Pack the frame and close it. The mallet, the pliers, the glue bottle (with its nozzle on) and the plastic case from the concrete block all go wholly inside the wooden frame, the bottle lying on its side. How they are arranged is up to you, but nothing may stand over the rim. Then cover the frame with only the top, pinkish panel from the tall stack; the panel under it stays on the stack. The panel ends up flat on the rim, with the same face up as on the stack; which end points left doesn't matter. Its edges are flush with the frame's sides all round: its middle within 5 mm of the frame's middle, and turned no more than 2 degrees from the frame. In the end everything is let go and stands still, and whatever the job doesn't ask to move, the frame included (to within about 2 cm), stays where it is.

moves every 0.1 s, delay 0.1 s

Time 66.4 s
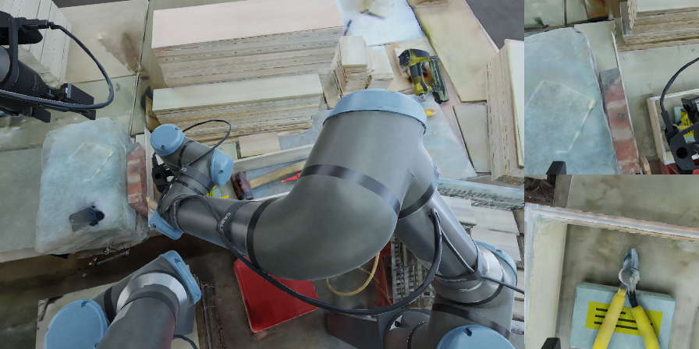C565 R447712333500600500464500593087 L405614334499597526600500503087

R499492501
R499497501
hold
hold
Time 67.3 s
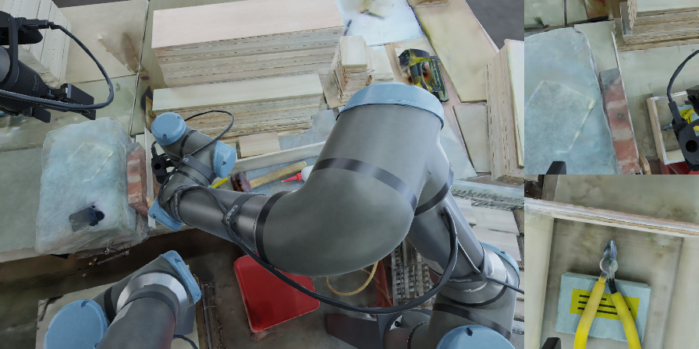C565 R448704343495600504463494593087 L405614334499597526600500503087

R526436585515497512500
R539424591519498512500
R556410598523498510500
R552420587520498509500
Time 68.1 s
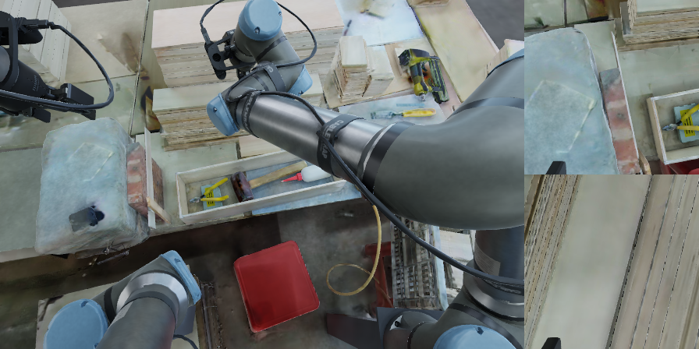C565 R484645408470580552466440573087 L405614334499597526600500503087

R507490507
R500498500
hold
hold
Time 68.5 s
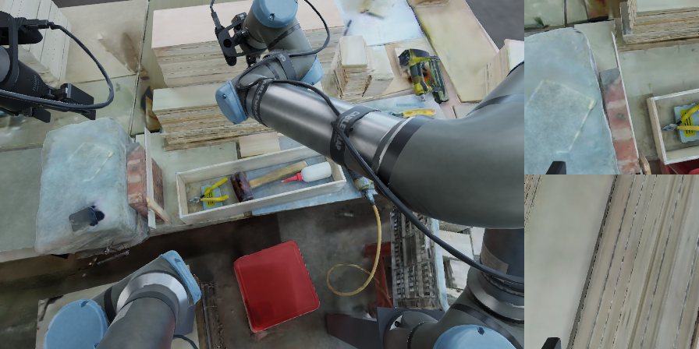C565 R486643410470580553466439572087 L405614334499597526600500503087

R506498518503500501500
R520497552507500501500
R527497566509500501500
R519500543506500500500
R506501512
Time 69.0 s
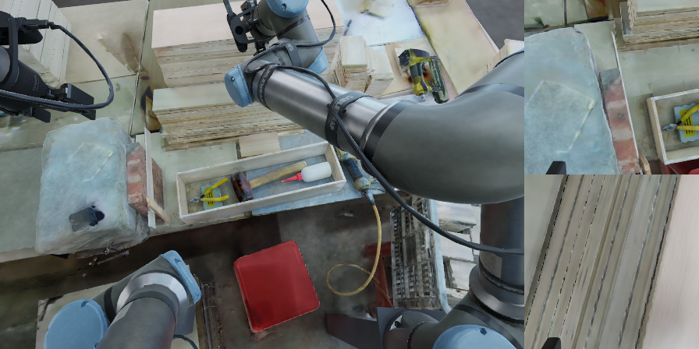C565 R493642427470574560466433566087 L405614334499597526600500503087

hold
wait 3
R500506501
R500512502
R500515503
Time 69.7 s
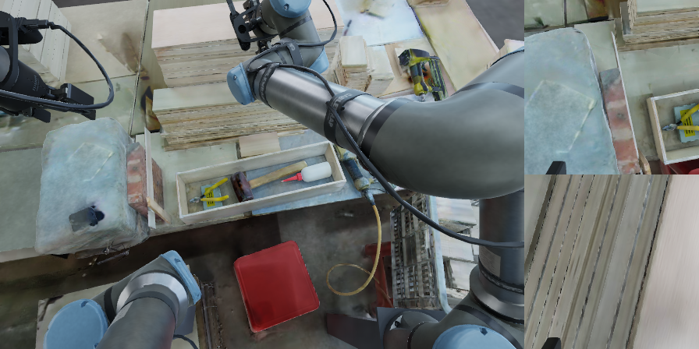C565 R493643427470574560466433566087 L405614334499597526600500503087

R500512502
R501509501
R501507501
R501507501
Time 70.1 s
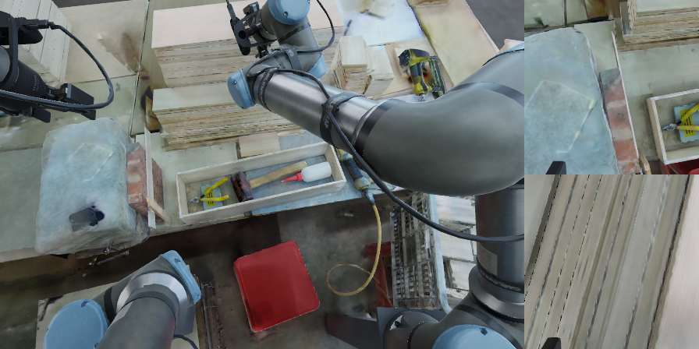C565 R493647427470574560466433566087 L405614334499597526600500503087

R501506501
R500506500
R501505494
R502505488
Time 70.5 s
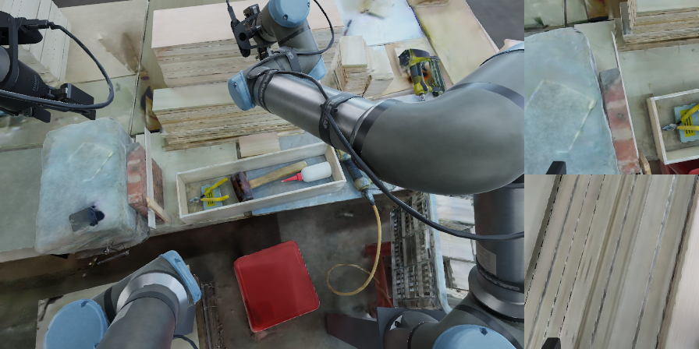C565 R493648428469574560466432566088 L405614334499597526600500503087

R503505483
R503505482
R503505483
R502504484
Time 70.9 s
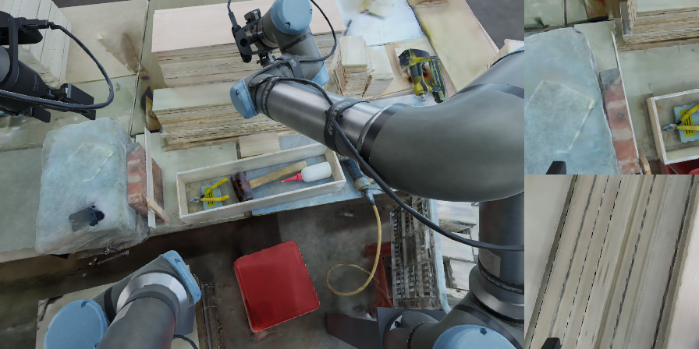C565 R494648422469574560467432565088 L405614334499597526600500503087

R502505486
R500500500500500500500
R500500500
R499499507
